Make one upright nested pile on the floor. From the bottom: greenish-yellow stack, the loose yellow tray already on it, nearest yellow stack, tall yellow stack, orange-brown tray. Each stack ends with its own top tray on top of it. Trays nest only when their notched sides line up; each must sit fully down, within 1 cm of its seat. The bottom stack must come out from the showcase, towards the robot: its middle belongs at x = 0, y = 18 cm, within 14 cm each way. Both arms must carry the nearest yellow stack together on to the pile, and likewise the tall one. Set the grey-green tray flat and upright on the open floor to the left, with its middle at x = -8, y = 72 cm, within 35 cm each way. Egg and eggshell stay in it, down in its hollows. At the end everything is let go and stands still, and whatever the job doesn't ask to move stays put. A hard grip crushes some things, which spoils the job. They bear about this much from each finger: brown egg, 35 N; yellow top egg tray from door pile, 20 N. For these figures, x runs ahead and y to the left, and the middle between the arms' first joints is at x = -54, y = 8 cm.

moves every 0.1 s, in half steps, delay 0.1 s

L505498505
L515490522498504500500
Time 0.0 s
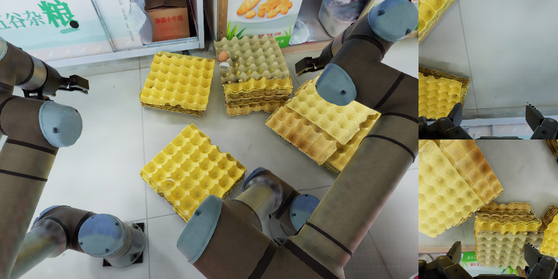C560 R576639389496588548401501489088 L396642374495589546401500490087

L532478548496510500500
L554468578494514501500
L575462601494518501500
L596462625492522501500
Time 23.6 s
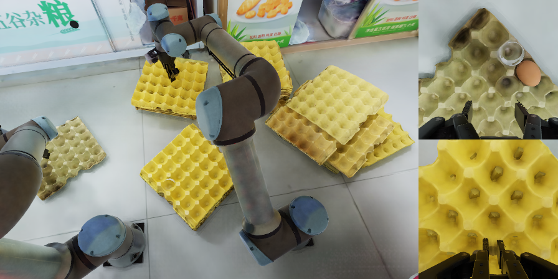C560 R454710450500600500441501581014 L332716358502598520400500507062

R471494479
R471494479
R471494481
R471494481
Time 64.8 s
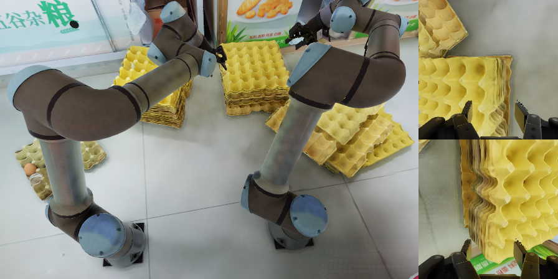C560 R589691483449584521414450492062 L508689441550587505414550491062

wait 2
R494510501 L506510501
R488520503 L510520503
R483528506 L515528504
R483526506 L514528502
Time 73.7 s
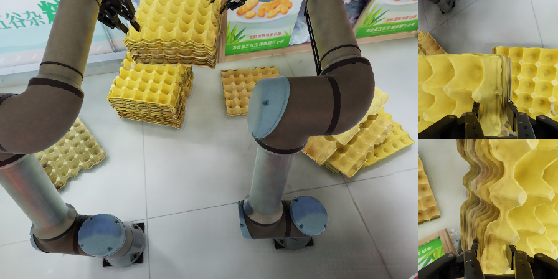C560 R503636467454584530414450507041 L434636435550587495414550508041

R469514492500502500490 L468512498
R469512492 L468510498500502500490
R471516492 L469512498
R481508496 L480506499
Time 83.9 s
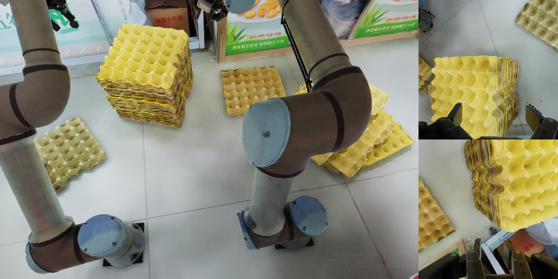C560 R492638453473591533413463531035 L379634439549586490415550517087

hold
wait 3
R515526510498504496500
R557590533495512491500
R616678556490522481500
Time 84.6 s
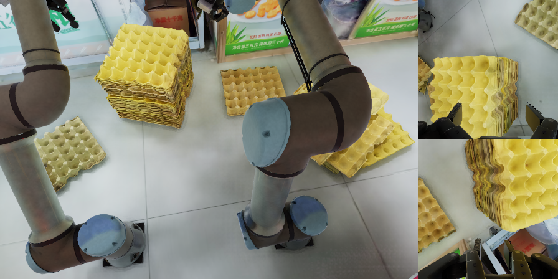C560 R496643455476591533413465534035 L378634439549587490415550517087

R671752559485530474500
R623680535489522479500
R639692513487524477500
R660712490487526475500
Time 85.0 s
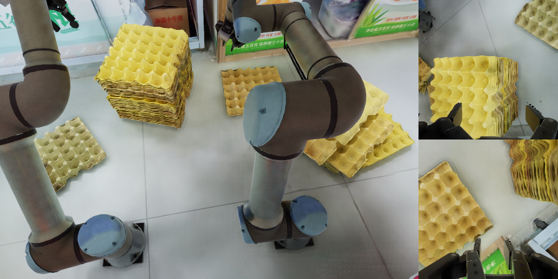C560 R519677463494596529415480548035 L378634439549587490415550517087

R641686486487522479500
R621656469488518481500
R606632459488516483500
R609636452488518483500
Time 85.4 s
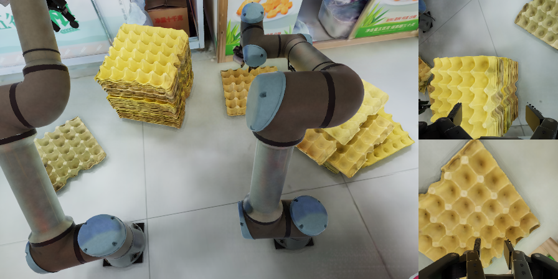C560 R547713457511597520421497561035 L378635439549587489415550517087

R547560476495508493500
R509516495
hold
hold
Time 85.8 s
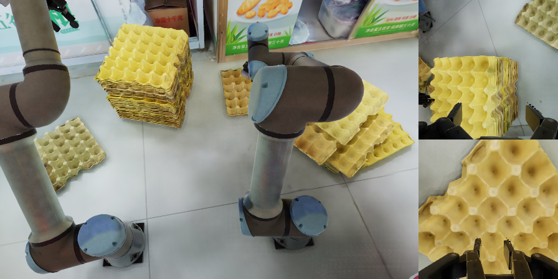C560 R553720454515597517423500564035 L378635439549587489415550517087

hold
R498514500
R496526499
R496534499
R496536497
R496534497
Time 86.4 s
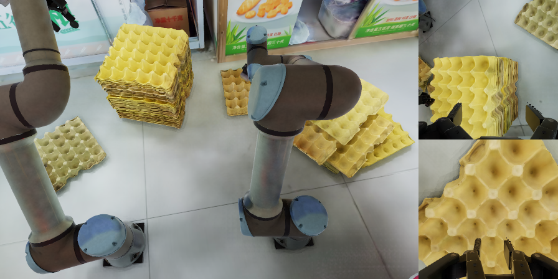C560 R552725454515597517423500564035 L378635439549587489415550517087

R496528497
R498524498
R500524500
R500522500
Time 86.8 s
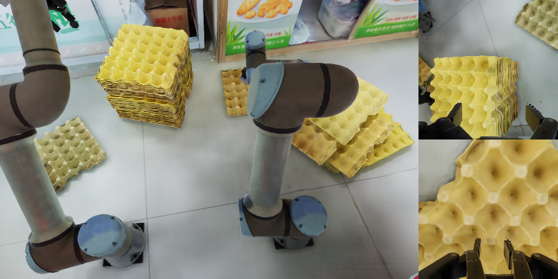C560 R552729454515597517423500564035 L378635439549587489415550517087

R500520500
R500518498
R500518498
R500514498
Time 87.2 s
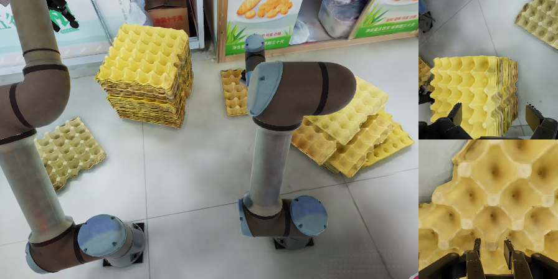C560 R552732454515597517423500564035 L378635439549587489415550517087

R500512500
R500508500500502500465
R500504500500502500465
R500500498500502500468
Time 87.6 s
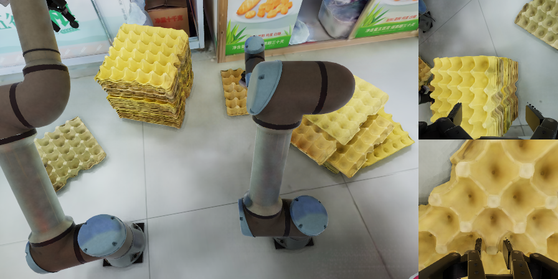C560 R552734454515597517424500564024 L378635439549587489415550517087

R500500500500500500485
R500500500500500500487
R500498500500500500487
R500494500500500500487
R500490500
R500472500
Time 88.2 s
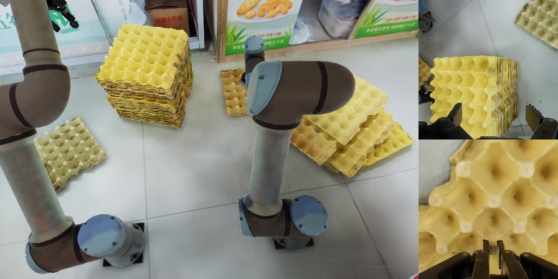C560 R552733454515597517424500565013 L378635439549587489415550517087

R500458500
R500436500
R500428502
R500448502
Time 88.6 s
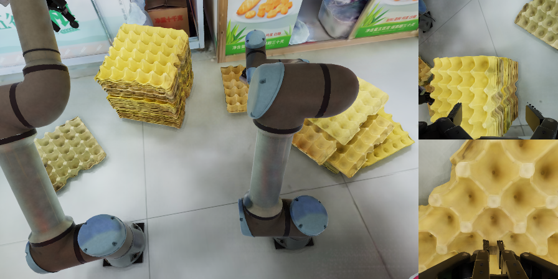C560 R552724454515597517424501565013 L378635439549587489415550517087

R500478502
hold
hold
R490456487500486500490
R483412476500470500490
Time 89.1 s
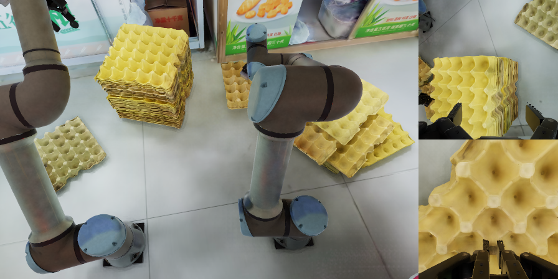C560 R552720454515597517423500564013 L378635439549587489415550517087

R473380461500458500490
R470384457500458500490
R466386454500460500490
R466388452500460500490
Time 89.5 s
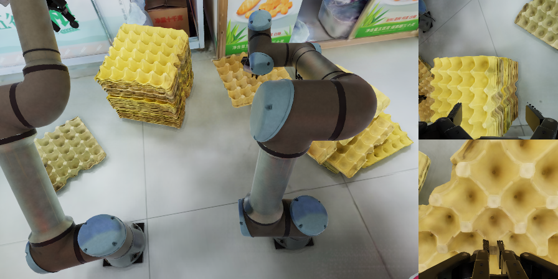C560 R547699446510597520409501541014 L378635439549587489415550517087

R464386452500460502490
R464388450500458502490
R464388450500458500490
R464388450502458500490
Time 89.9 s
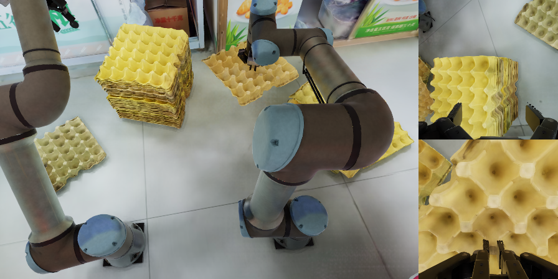C560 R541681438504598521402500520014 L378635439549587489415550517087

R464388450500460500490
R461388448500460500490
R461388448500458500490
R461388446502458500490
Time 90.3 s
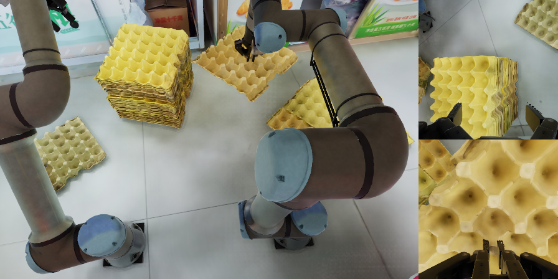C560 R533658428498598522400500490014 L378635439549587489415550517087

R478430467500474500490
R490470485500490500490
hold
hold
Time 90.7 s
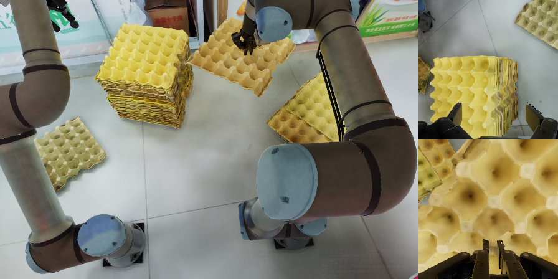C560 R531650424496598522402500479014 L378635439549587489415550517087

hold
R493496505
R472488520500496500490
R443478541500490500490
R409472560500486500490
R378470570500482500490
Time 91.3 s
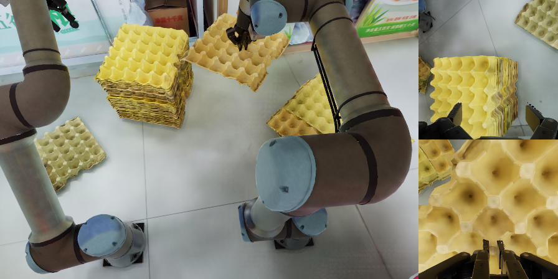C560 R524647428495597522403500475014 L378635439549587489415550517087

R348472573500480500490
R325478570500478500490
R306488558500478500490
R296498544498476500490
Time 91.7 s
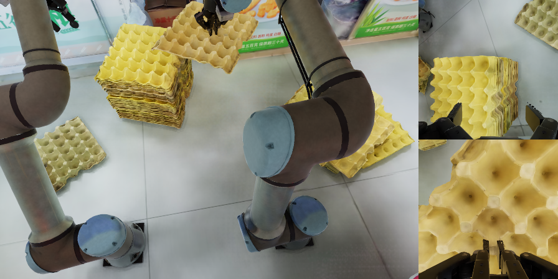C560 R496642441492597521407500463013 L378635439549587489415550517087

R292508526498476498490
R300518511500478498490
R316524495500482500490
R345526487500484500490
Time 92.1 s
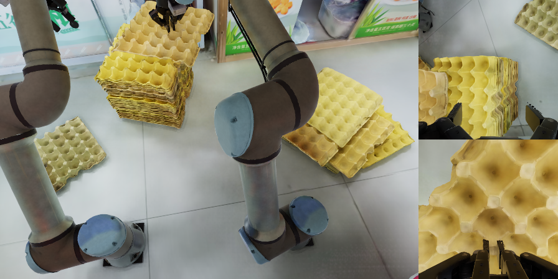C560 R459643446489597520413500450013 L378635439549587489415550517087

R381524483500488500490
R426516485500492500490
R469508492
R492502499
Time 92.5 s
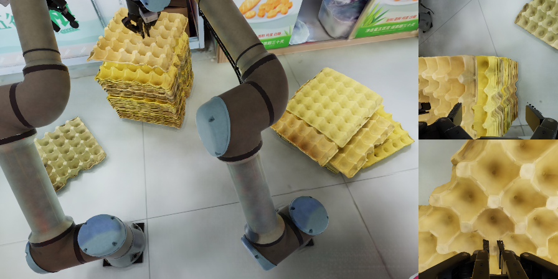C560 R439647443487597519417500444013 L378635439549587489415550517087

hold
hold
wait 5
R500512500
R500524500
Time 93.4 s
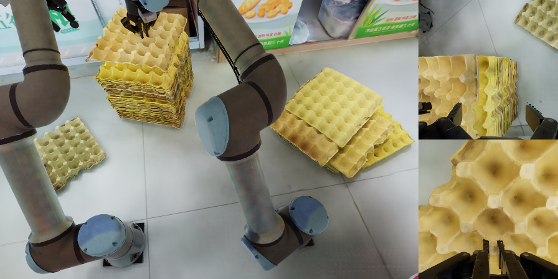C560 R439647443487597519417500444013 L378635439549587489415550517087

R500534498
R500528498
R500530498
R500528500
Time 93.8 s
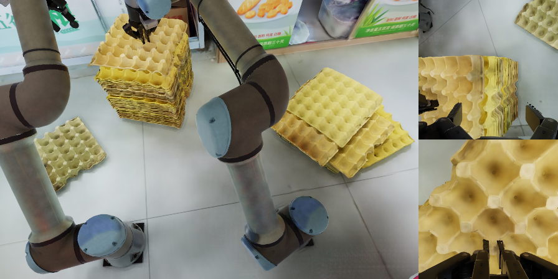C560 R438654443487598518417500444013 L378635439549587489415550517087

R500518500
R500514500
R500516500
R500518498
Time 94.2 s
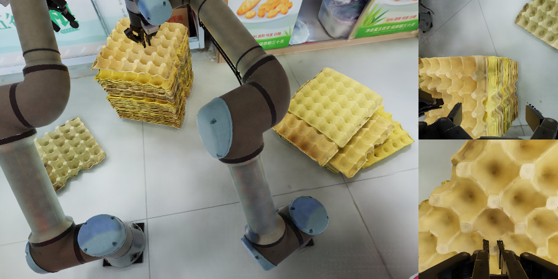C560 R438658443487598518417500444013 L378635439549587489415550517087

R500514498
R502510498
R502512500
R502510500
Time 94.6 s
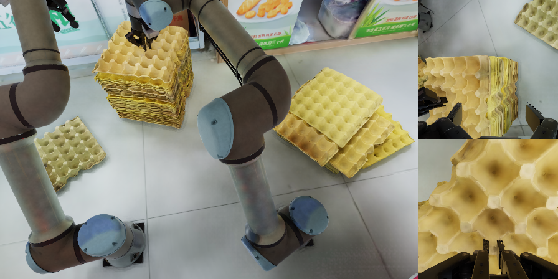C560 R438661443487598518417500444013 L378635439549587489415550517087

R500508502
R502502500500500500517
R500498500500500500517
R502498500500500500517
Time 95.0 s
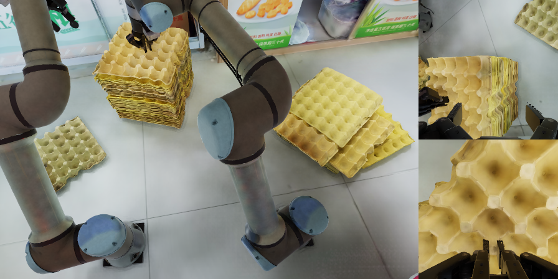C560 R438662443487598518417500444024 L378635439549587489415550517087

R500496502500500500507
R502496500
R502494500
R502476500
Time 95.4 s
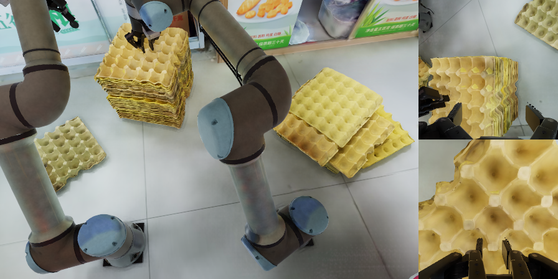C560 R438662443487598518417500444030 L378635439549587489415550517087

R502454500
R504424498502500500540
R507416493500500500540
R513412488500500500540
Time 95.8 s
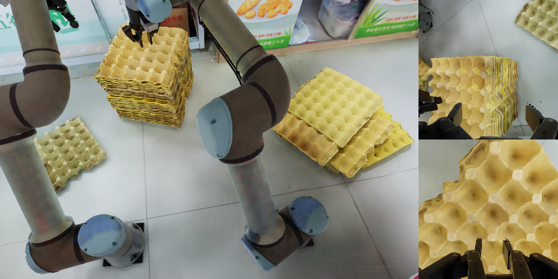C560 R439650442487597519417500444046 L378635439549587489415550517087

R514420486500500500540
R513454490500500500528
R506480497500500500514
hold
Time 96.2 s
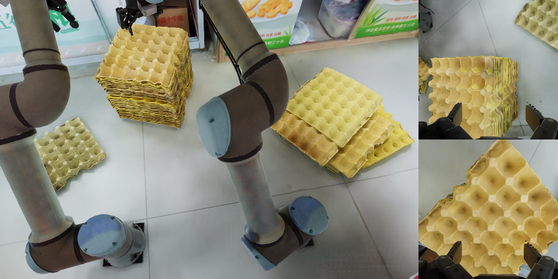C560 R441640440487597518417500444087 L378635439549587489415550517087

hold
hold
hold
hold
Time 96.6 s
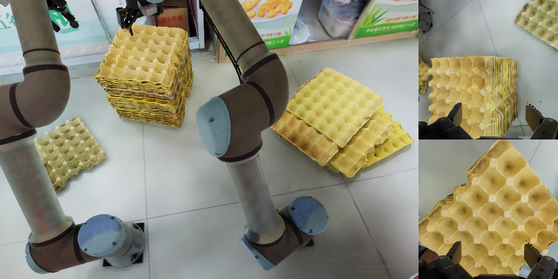C560 R441640440487597518417500444088 L378635439549587489415550517087

hold
hold
hold
hold
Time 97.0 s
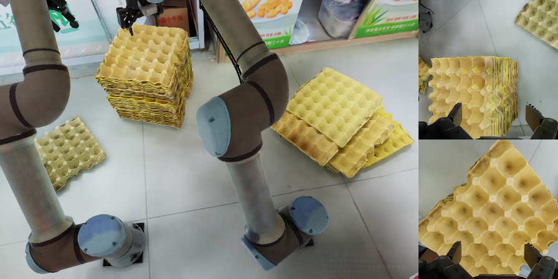C560 R441640441487597518417500444088 L378635439549587489415550517087

hold
hold
hold
hold
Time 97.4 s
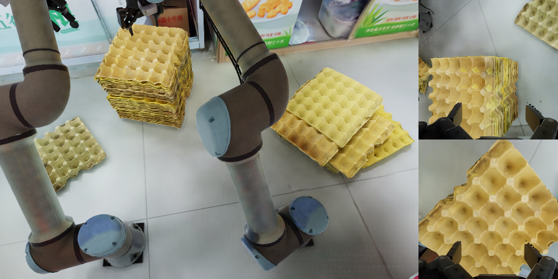C560 R441640441487597518417500444088 L378635439549587489415550517087

hold
hold
hold
hold
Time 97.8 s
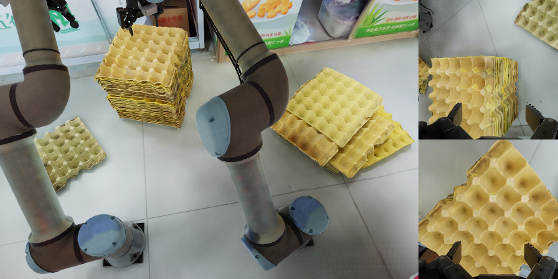C560 R441640441487597518417500444088 L378635439549587489415550517087

done
